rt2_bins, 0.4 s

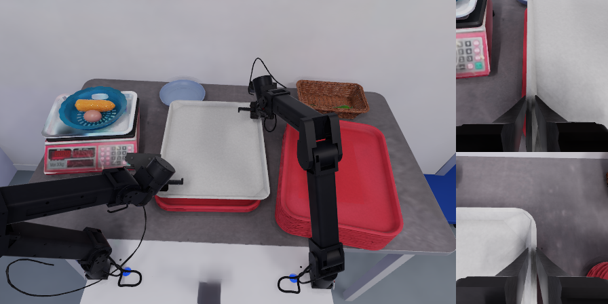R 556 -149 102, 63 2 -78, 3 -100 -1, 10. L 246 176 107, 75 3 -67, 3 -100 -1, 11. Camera -273 -23 840, 65 -1 -76, 3 -100 4

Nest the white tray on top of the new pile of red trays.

0 109 59 164 127 129 119 255 120 69 164 127 128 118 255
